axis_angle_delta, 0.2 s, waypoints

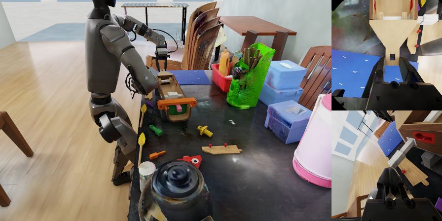R 144 41 75, 36 85 -39, 50 -53 -68, 0. L 281 118 94, -10 -48 -87, -98 22 0, 28. Camera -124 -886 519, 33 78 -54, 92 -39 0

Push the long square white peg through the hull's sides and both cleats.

right position: 1.1 -0.4 0.0; rotation: -0.18 -0.48 -0.86 1.7
left position: -0.3 0.0 -0.2; rotation: 0.27 0.65 -0.71 0.8; gripper: 0.0
